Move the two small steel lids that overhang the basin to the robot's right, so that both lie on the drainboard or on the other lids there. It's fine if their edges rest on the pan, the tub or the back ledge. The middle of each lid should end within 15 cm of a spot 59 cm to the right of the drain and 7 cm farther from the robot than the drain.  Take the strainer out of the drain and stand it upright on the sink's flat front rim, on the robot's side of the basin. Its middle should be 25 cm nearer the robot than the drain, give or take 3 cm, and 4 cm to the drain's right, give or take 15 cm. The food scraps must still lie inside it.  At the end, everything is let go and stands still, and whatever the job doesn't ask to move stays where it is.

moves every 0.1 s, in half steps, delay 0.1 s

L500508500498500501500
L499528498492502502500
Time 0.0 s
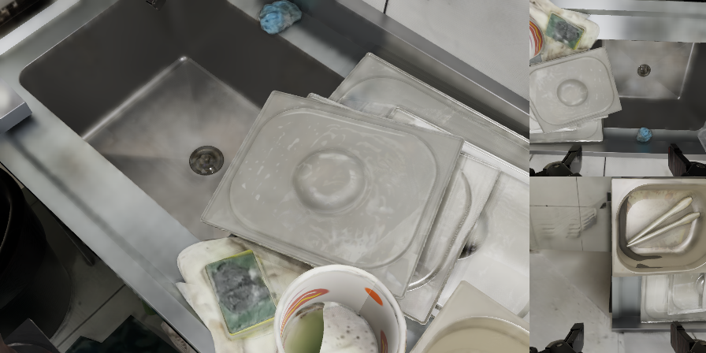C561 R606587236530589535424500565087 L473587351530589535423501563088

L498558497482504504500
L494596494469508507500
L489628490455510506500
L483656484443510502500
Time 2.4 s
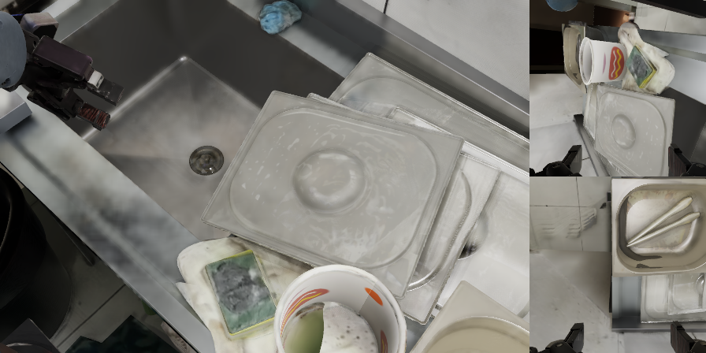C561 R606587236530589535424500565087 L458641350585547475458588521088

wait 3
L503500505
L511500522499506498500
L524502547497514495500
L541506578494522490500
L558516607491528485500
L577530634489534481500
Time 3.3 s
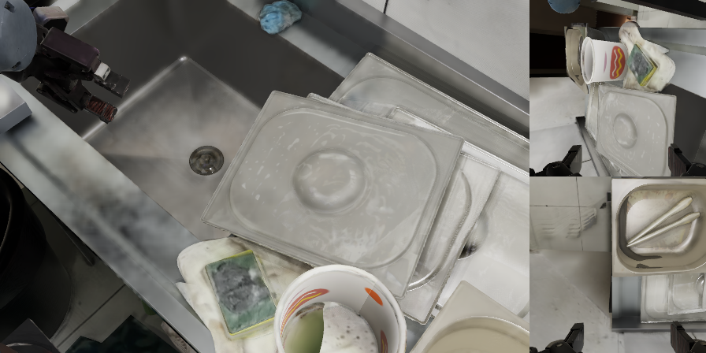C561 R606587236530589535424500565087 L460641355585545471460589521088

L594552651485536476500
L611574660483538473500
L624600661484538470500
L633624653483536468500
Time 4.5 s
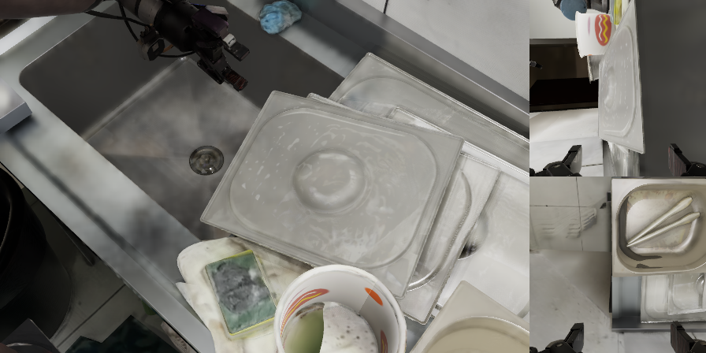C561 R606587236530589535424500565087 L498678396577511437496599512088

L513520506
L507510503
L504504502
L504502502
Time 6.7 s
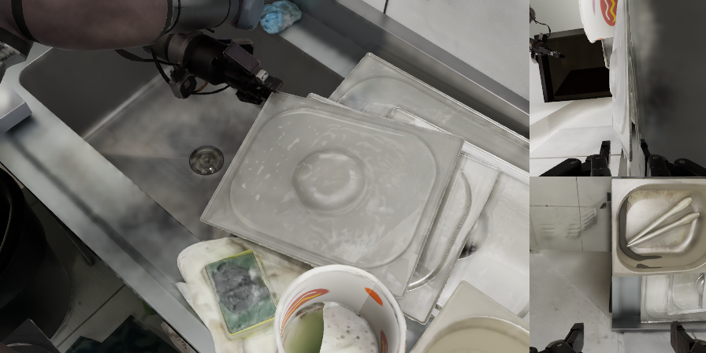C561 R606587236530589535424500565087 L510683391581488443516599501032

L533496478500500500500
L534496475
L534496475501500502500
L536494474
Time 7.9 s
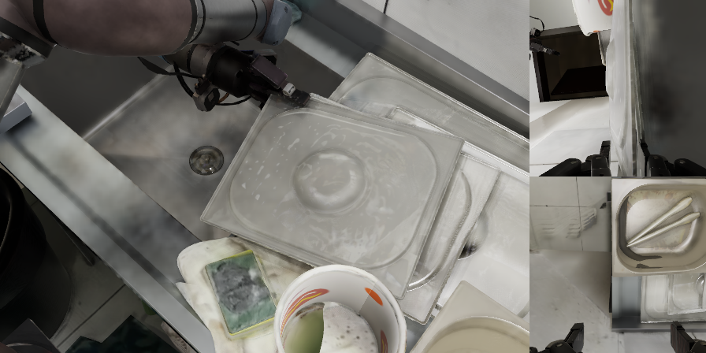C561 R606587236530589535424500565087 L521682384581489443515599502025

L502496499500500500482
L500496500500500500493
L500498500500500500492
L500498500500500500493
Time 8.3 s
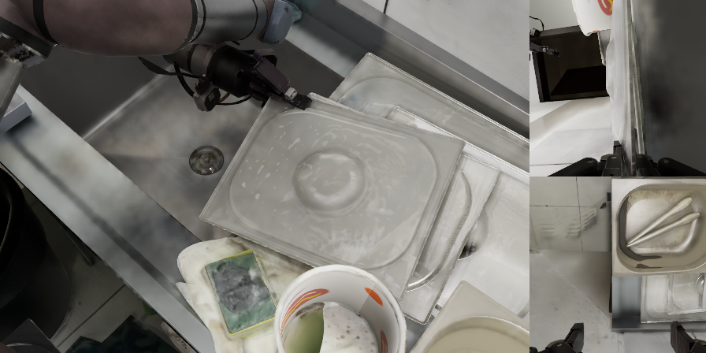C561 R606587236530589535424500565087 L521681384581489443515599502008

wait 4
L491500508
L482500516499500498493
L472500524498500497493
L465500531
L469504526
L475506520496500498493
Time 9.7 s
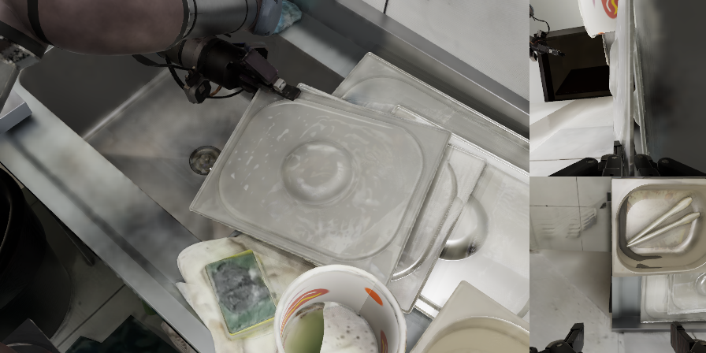C561 R606587236530589535424500565087 L516681388581487443517599501007

L482508483500498500525
L478510471500496500514
L474510464
L473508463
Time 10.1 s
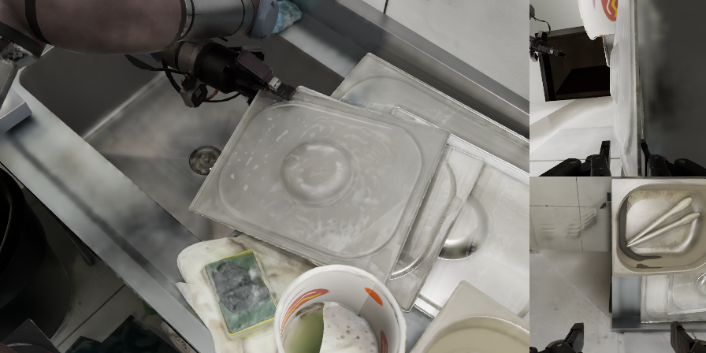C561 R606587236530589535424500565087 L515681386581487443517599501032

L472508461501496502500
L475508466
L475508466501496502500
L475508466
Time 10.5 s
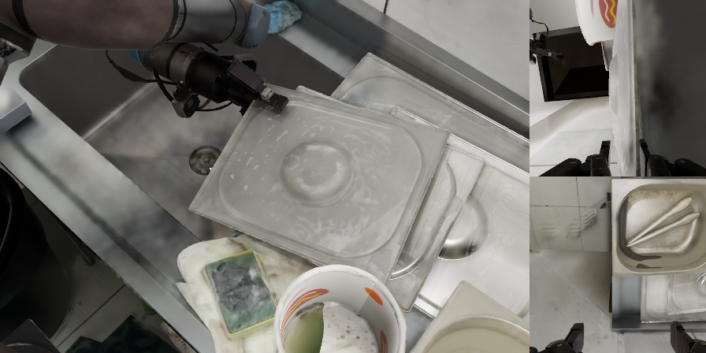C561 R606587236530589535424500565087 L512682382582487444516599502032

L473508463501494502500
L472508461
L472508461
L472508461501494502500
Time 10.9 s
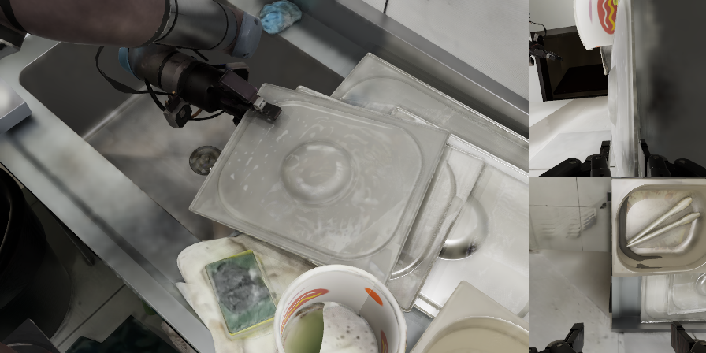C561 R606587236530589535424500565087 L509683377583488446516599502032

L475506466
L484504465
L493502462
L503500458501498502500
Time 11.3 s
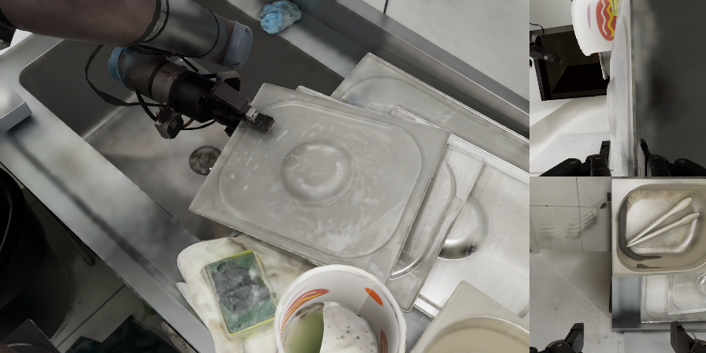C561 R606587236530589535424500565087 L506684373584489447515599503032

L508500463
L507500470
L506500475501500502500
L502500485501500502468
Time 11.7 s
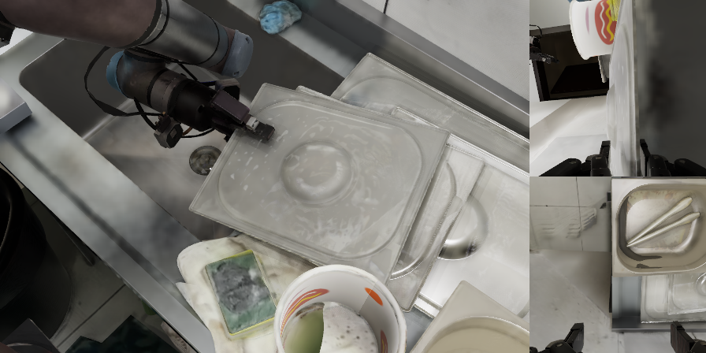C561 R606587236530589535424500565087 L506683368585489448515599503032

L501500490501500502468
L501500495501500502468
hold
L502502499500500500482
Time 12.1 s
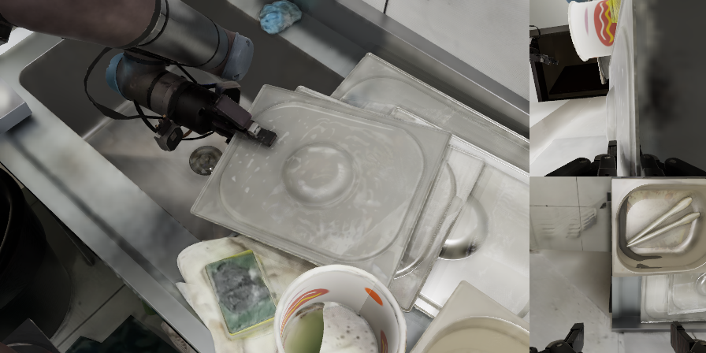C561 R606587236530589535424500565087 L507683367585490448514599504015

L500502500500500500489
L500502500500500500489
L500502500500500500489
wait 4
L500490500
L500478500
L500466500
L500456500
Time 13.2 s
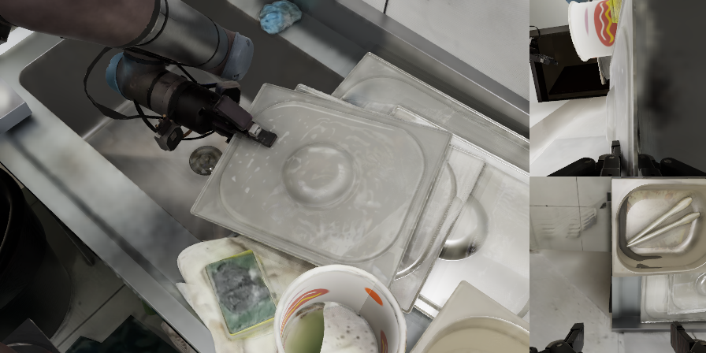C561 R606587236530589535424500565087 L507683367585490448514599504011

L500450500
L500448500
L500456500
L504460507
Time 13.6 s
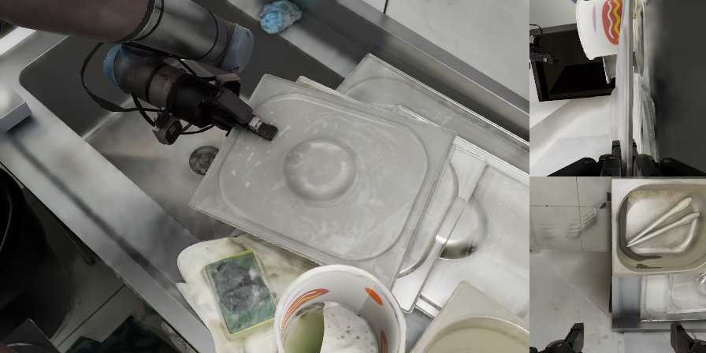C561 R606587236530589535424500565087 L507678367585490448514599504010

L511464514
L517466520
L521466527501500502490
L524466528
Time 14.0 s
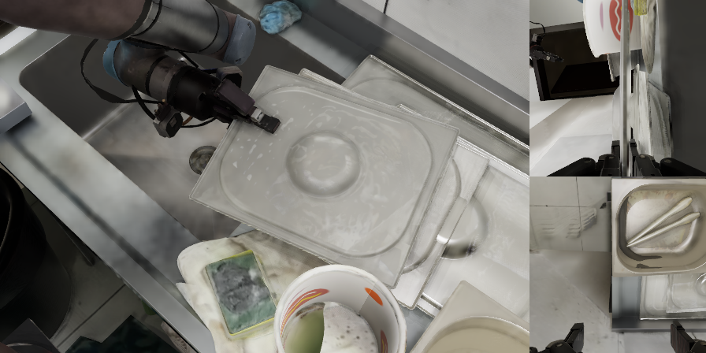C561 R606587236530589535424500565087 L508674368585490448514599504011

L525466529
L526466531
L526466531
L526466531
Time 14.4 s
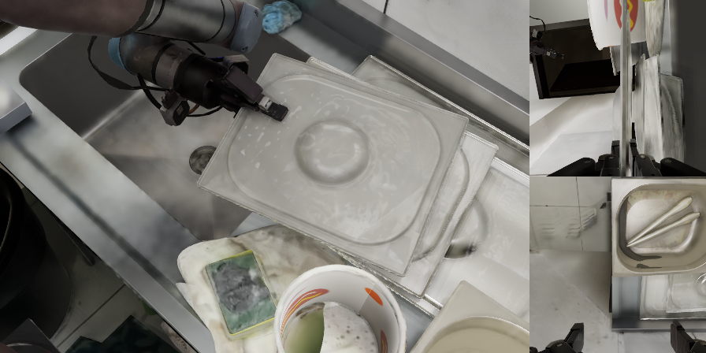C561 R606587236530589535424500565087 L511671372585491448513599504011

L525468529501500502490
L519466524502498503490
L513460518502496503490
L510452513502494503490
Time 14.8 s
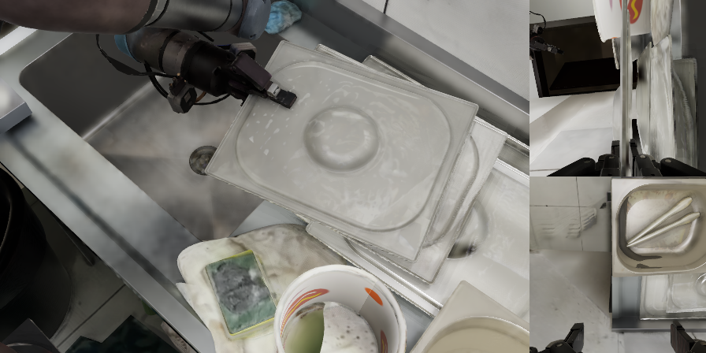C561 R606587236530589535424500565087 L514667375585492448512599504011

L506450510504494502490
L504462507
L502472503
L501482502
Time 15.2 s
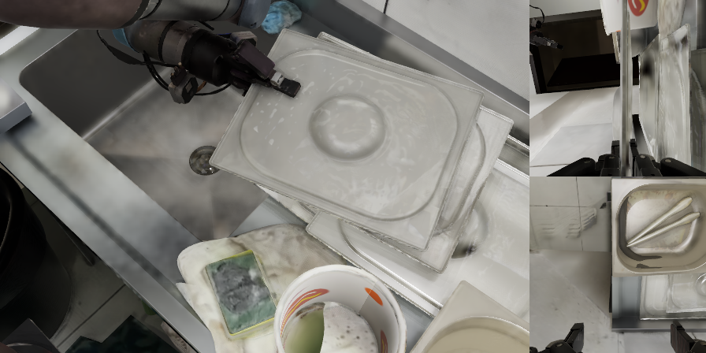C561 R606587236530589535424500565087 L515663377587494450510599506011

L500488500
L497490499
L497492499
L497494499
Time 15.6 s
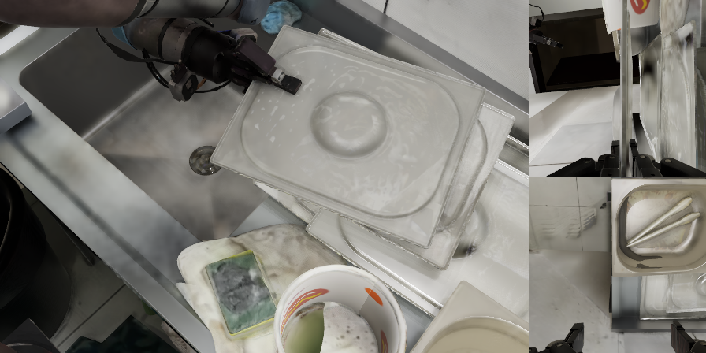C561 R606587236530589535424500565087 L516661377587494451510599506011

L497496499
hold
hold
hold
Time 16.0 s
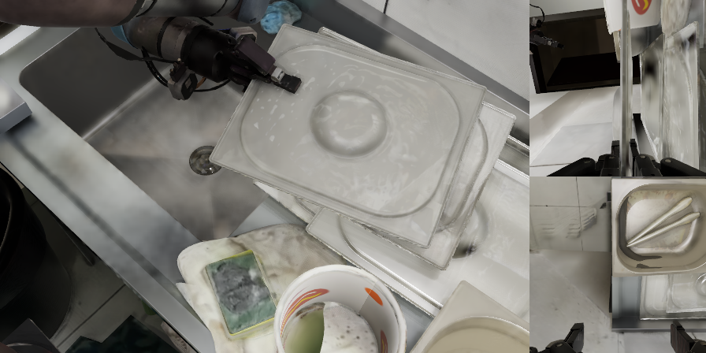C561 R606587236530589535424500565087 L515661377587494451510599506011

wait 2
L533502496499504503490
L611502479501512506490
L714500447506524510490
L700502448506522510490
L760502412507530512490
L699502426505524509490
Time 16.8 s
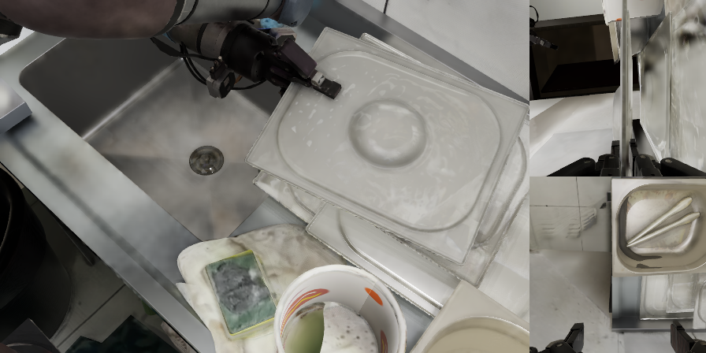C561 R606587236530589535424500565087 L533660373583498444508599508011

L721500398506526510490
L694500399505524509490
L645500419504518507490
L597502444503512505490
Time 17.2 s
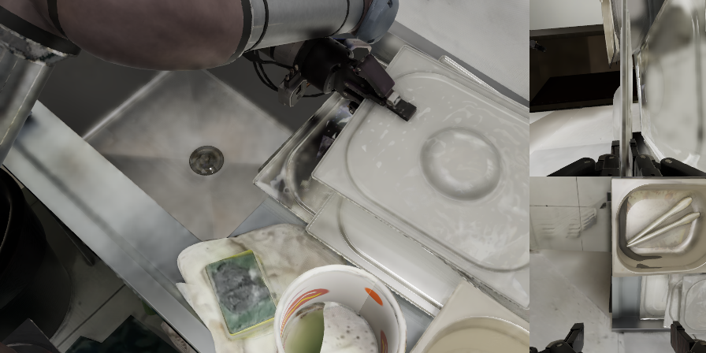C561 R606587236530589535424500565087 L558660362577502436505599509011

L553502468502506503490
L527504483
L514504492
L508504498
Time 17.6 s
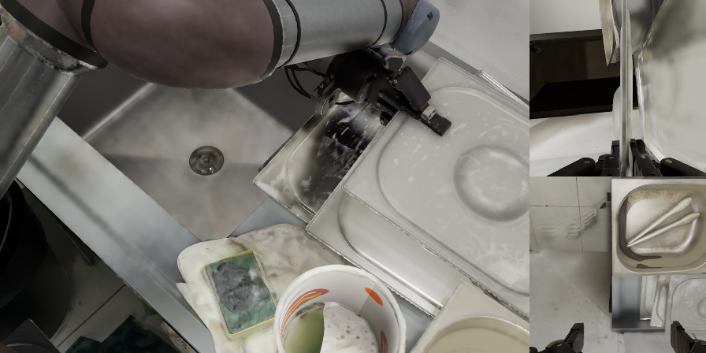C561 R606587236530589535424500565087 L567659357574504433504599510011

L504504500
L503504501
hold
hold
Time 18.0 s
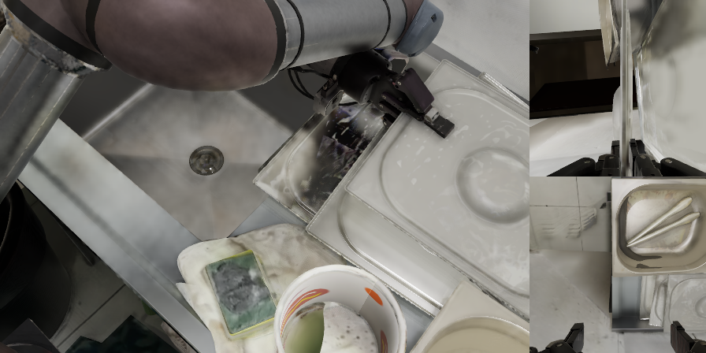C561 R606587236530589535424500565087 L568660357574504433503599510011

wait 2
L502504496500498504490
L505508492502498511490
L509512488503496517490
L511514484505496523490
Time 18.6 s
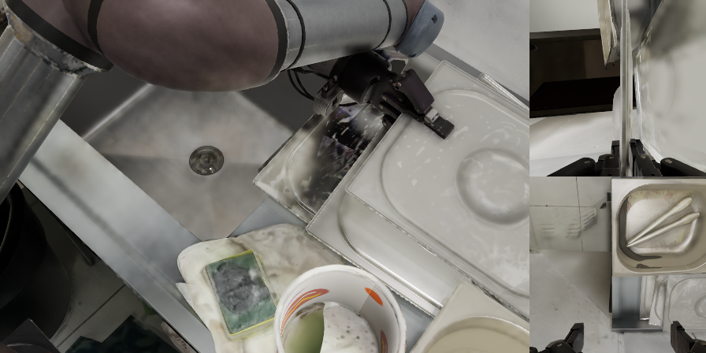C561 R606587236530589535424500565087 L568661356574506434502599510011

L511512487505496523490
L509510488504498518490
L505508492503498512519
L503504493502500508519
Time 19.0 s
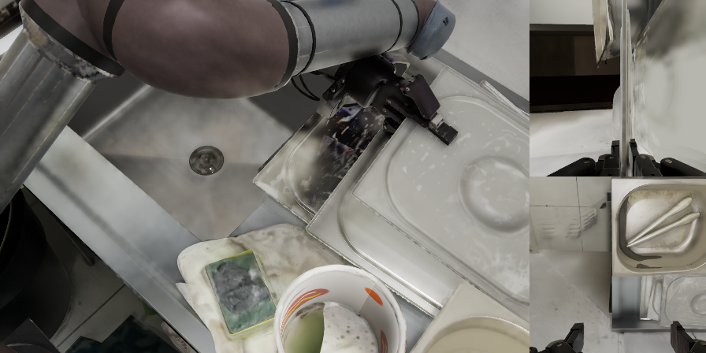C561 R606587236530589535424500565087 L569662355575513435493599512011

L501502497500500504519
L501500497501500502519
L502502499501500502511
hold
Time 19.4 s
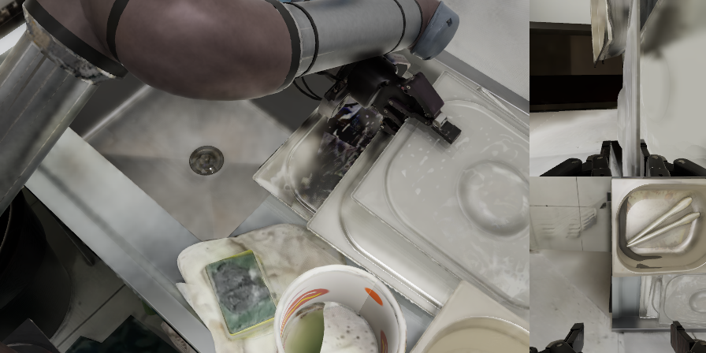C561 R606587236530589535424500565087 L570662355575516435491599513030

hold
hold
hold
hold
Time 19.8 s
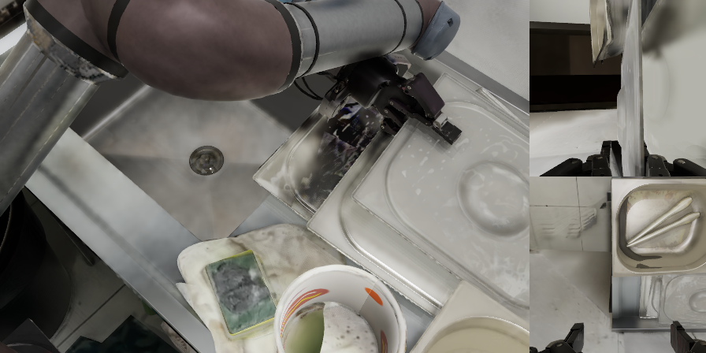C561 R606587236530589535424500565087 L570663354574516435490599513030

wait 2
L497510502506492513500
L494520506511484526500
L493522504516480535516
L493518504524478539516
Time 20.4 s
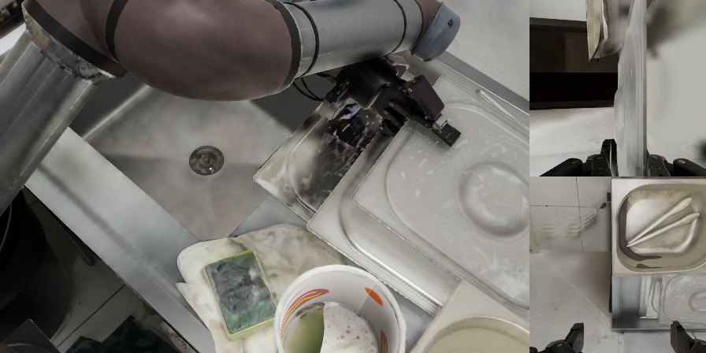C561 R606587236530589535424500565087 L570664355575521438485598515030

L494516506524476539528
L492514507525476537528
L486510516518472529515
L477506523514470522512
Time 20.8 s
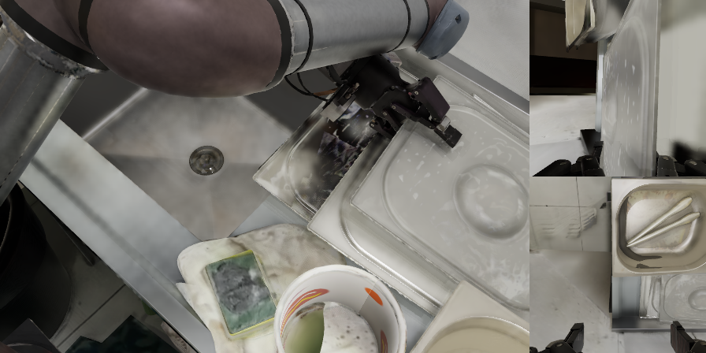C561 R606587236530589535424500565087 L569667355576538448468592521051

L478502525509474515500
L474498527505472509500
L470496528502472503500
L472494527500474500500
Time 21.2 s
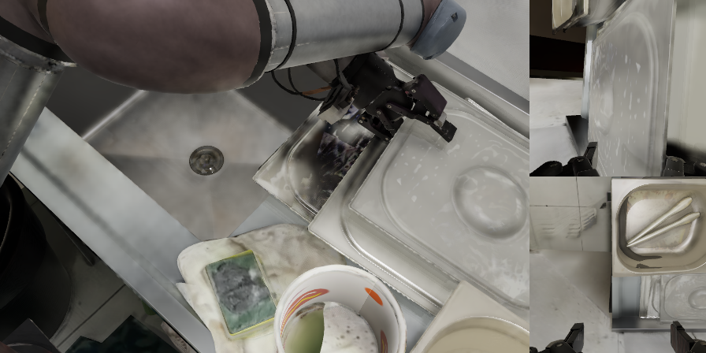C561 R606587236530589535424500565087 L567668358578546458459589521058

L466494528500472496494
L463492527499474494494
L460490527499472494494
L468492520499478494490
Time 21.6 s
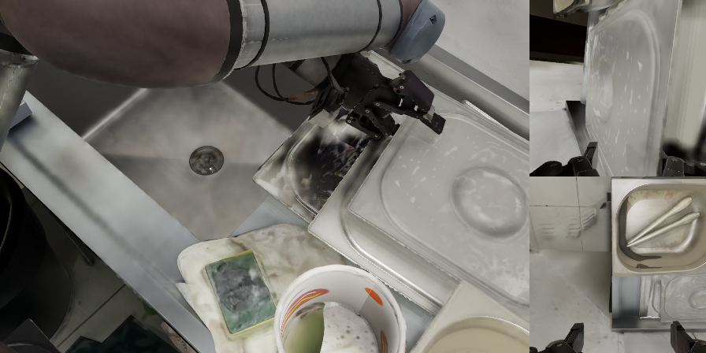C561 R606587236530589535424500565087 L563667361583546467457589516056

L464492517499480494493
L463492516499480494494
L457494514499480494494
L457494514499480494500
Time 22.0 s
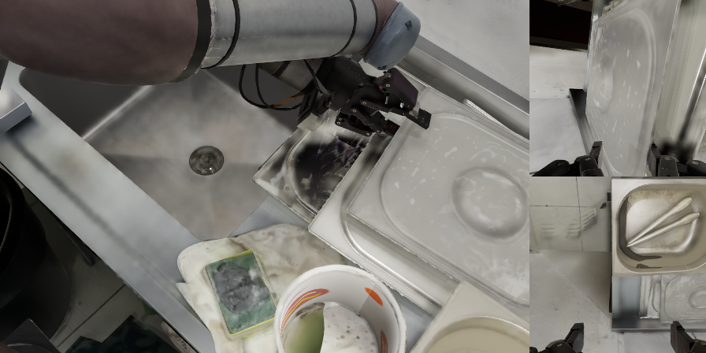C561 R606587236530589535424500565087 L559667363586543474458590512048

L458494512500482496489
L460494511500484496490
L462496507500486496490
L465496507500488496490
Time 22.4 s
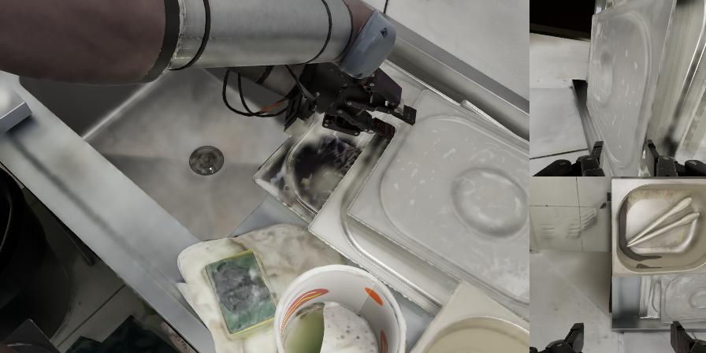C561 R606587236530589535424500565087 L554666364589542481459591509042

L468496505501488497500
L470496504501490497500
L474496504499490498500
L476498503499492498500
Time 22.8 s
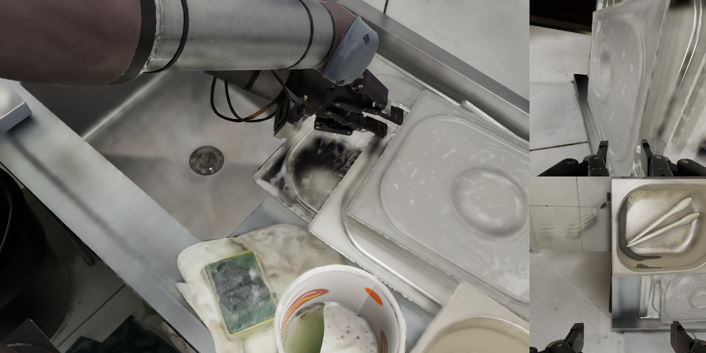C561 R606587236530589535424500565087 L551666365590540485460592507036

L479498504499492498500
L480498503499494498500
L477488505500492496486
L474478504499490494486
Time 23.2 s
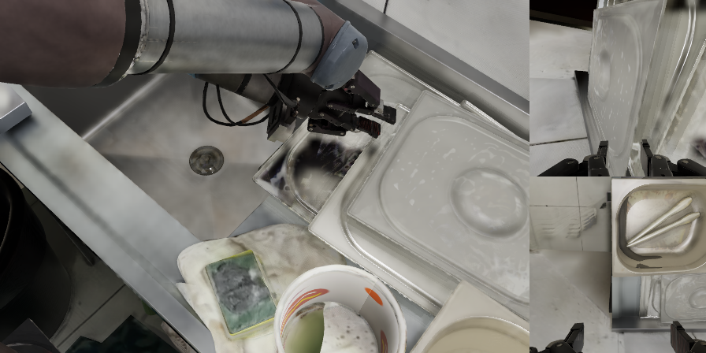C561 R606587236530589535424500565087 L548666365591540487461592505036

L472472503500490493486
L478476502501492495490
L483484503500494496500
L489490502
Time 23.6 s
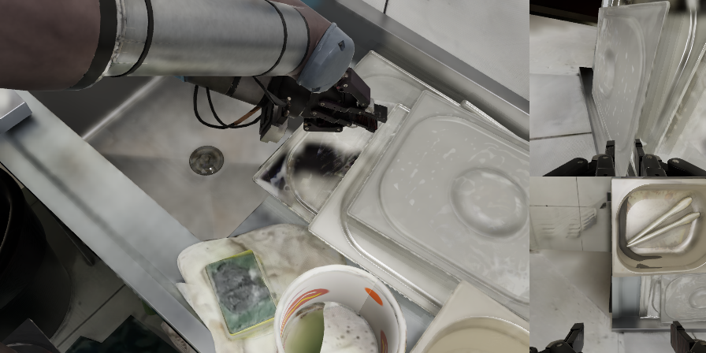C561 R606587236530589535424500565087 L546664366592537490463593504022

L494494501
L497496502
L497496502
L498498501
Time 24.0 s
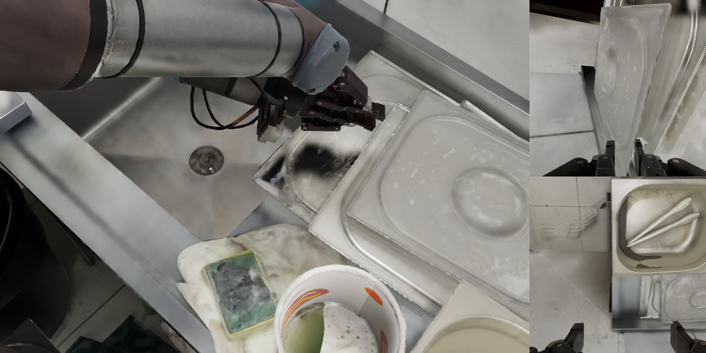C561 R606587236530589535424500565087 L545663366593537491463593503022

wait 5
L486502508505498504500
L451508532512492512500
L402516558522486524500
L350524577531482535500
L313530585536480544500
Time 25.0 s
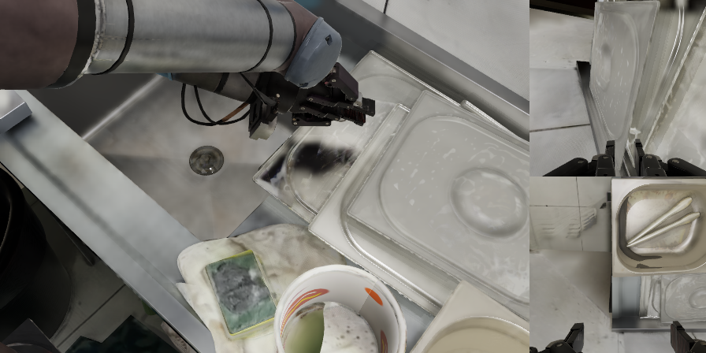C561 R606587236530589535424500565087 L540664369591541496460591506022

L304530577535484546500
L330524559528488542500
L379516536518492529500
L425510520511496519500
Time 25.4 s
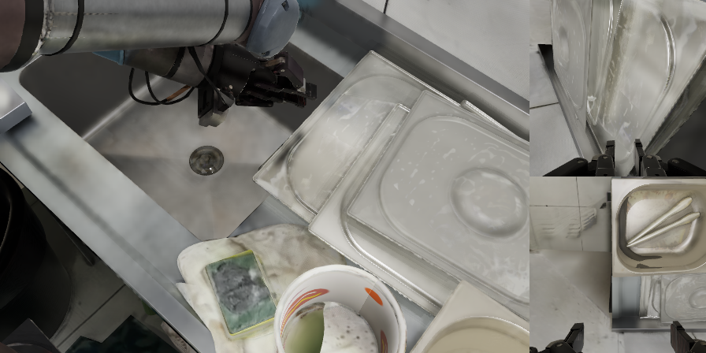C561 R606587236530589535424500565087 L518667379582556509443581514022

L461504509505498509500
L482502504
L491502501
L496500500
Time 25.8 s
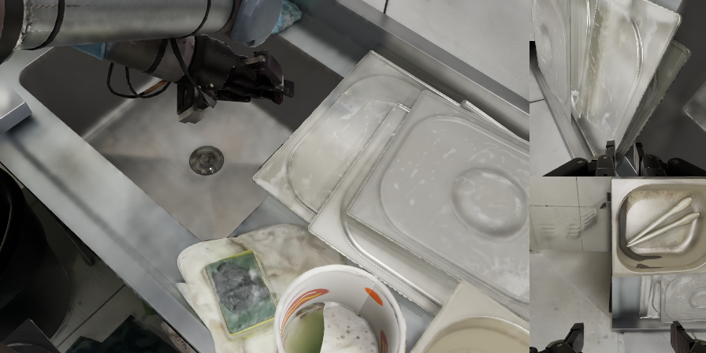C561 R606587236530589535424500565087 L511668380579560512439577516022

hold
hold
L499510505500500504500
L494542525506502513500
L482588551510506529500
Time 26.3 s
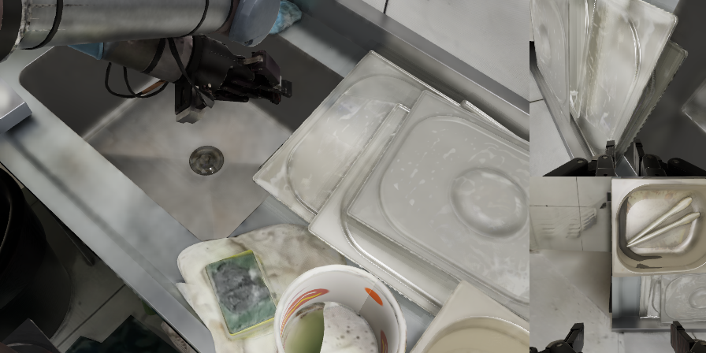C561 R606587236530589535424500565087 L511668381579560513438577516022

L466644579516510546500
L443698598519518566500
L417744606521528581500
L429700583515524568500
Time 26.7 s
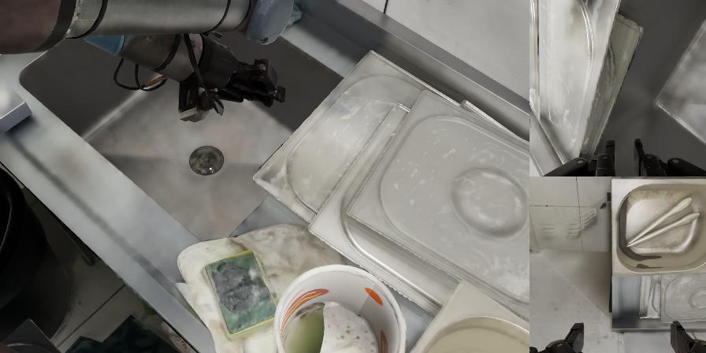C561 R606587236530589535424500565087 L507683389568572514427564523022

L406720576512534574500
L384732563508542579500
L404686547506536564500
L385700537500544570500
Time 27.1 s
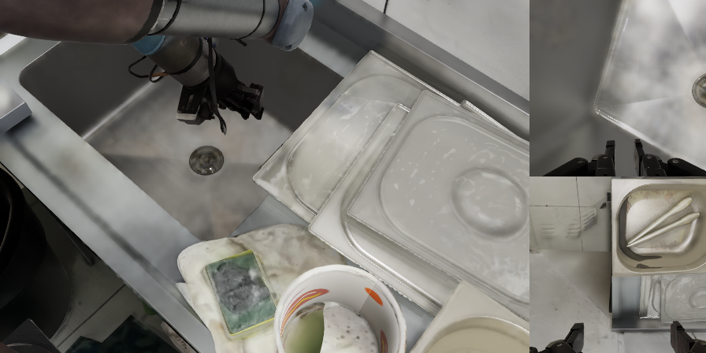C561 R606587236530589535424500565087 L496709399544589512415537537022

L374698527496550570500
L364694519491554571500
L371674511490552565500
L394636503489542551500
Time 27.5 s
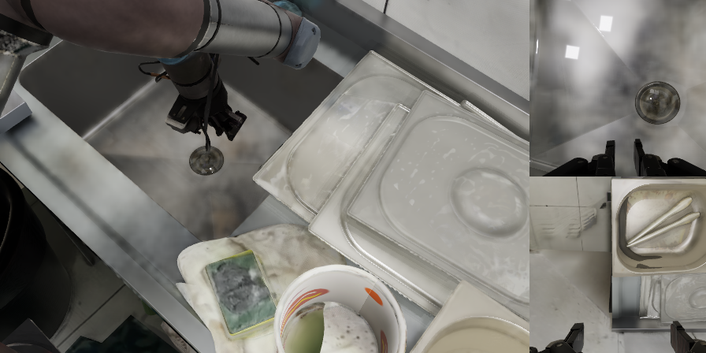C561 R606587236530589535424500565087 L482733403518598505416512553022

L427590500492528533500
L457554498495518519500
L478530499497510511500
L490516499499504505500
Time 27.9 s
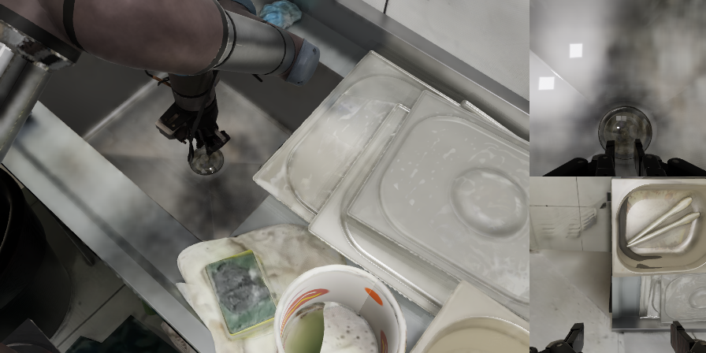C561 R606587236530589535424500565087 L471745403502600500424501565022

L496510500
L500506500
L500504500
hold
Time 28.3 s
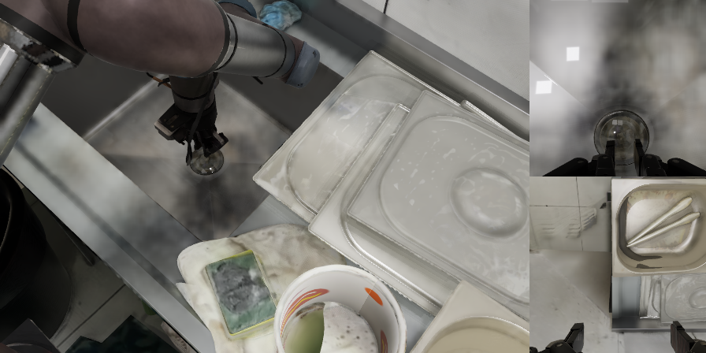C561 R606587236530589535424500565087 L470746403500600500425500566022

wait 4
L502512499
L502524499
L499536498
L499542498
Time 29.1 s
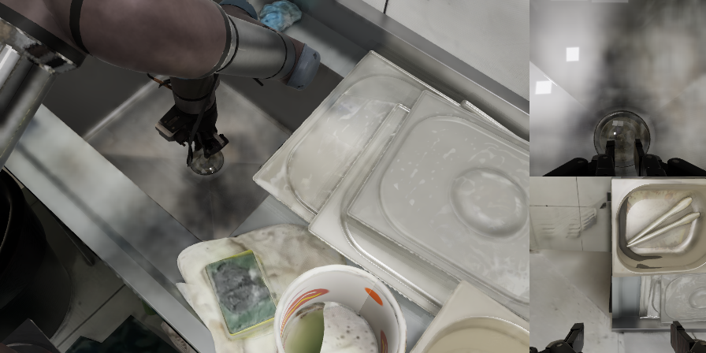C561 R606587236530589535424500565087 L470748403500600500424500565022

L499542498
L499540498
L500538500
L500532500
